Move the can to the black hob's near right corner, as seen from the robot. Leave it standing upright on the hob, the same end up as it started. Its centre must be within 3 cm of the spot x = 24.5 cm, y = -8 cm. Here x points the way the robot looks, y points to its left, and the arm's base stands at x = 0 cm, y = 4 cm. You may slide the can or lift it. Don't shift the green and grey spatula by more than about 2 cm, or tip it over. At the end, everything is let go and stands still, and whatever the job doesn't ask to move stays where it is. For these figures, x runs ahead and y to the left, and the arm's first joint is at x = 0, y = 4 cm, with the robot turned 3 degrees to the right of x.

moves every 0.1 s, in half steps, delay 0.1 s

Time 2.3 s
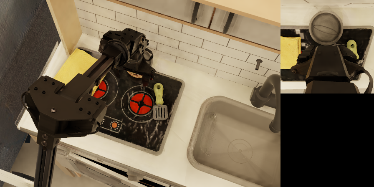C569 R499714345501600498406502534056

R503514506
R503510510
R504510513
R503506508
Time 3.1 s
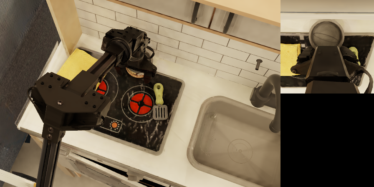C569 R500716348501600499406502534055

R500502500500500500495
R500502500500500500495
R502502498500500500495
R500502498500500500495
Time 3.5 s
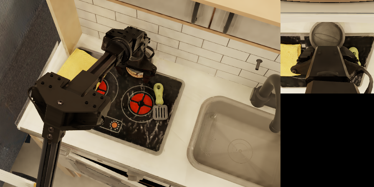C569 R500717348501600499406501534053

R500500500500500500508
hold
R500500500500500500495
R502500500500500500495
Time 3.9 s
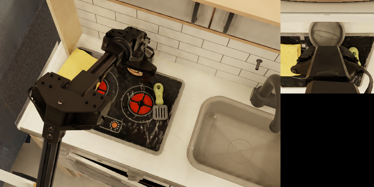C569 R500717348501600499406501534050

R500500500500500500495
R500500500500500500495
R502500500500500500495
R502500500500500500495
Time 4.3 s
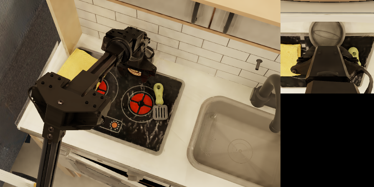C569 R500717348501600499406501534042

R500500500500500500495
R500500500500500500495
R500500500500500500495
R500500500500500500495
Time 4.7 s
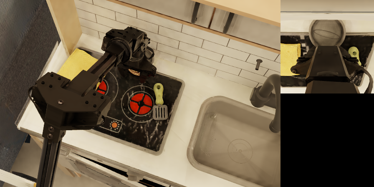C569 R500717348501600498406501534038

R502500502502500500495
R502500502502500500495
R502500502500500498495
R502498502502500498495
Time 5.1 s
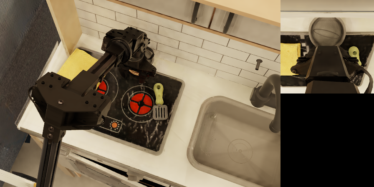C569 R500717347500600498406501534035

R497492492502500500514
R494490481500500500511
R496462485
R497436490498500500493
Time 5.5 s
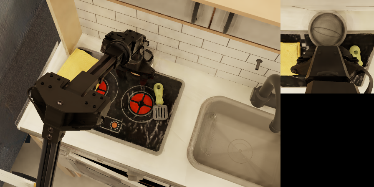C569 R499717346500600498406501534045

R508444515502500498486
R516468536502500498488
R516498534498500500495
R511520526
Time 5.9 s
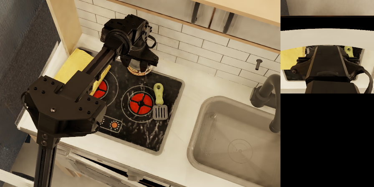C569 R501707351502600502406501535031

R503532508494500501500
R498530498
R497520496
R497516496
